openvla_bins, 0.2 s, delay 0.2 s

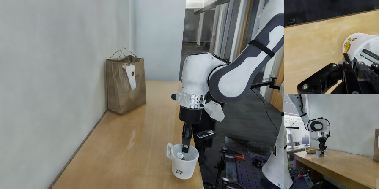R 161 200 665, -5 97 25, -32 22 -92, 7. Camera 529, 2 -93 -36

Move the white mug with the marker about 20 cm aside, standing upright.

128 128 128 128 128 128 0
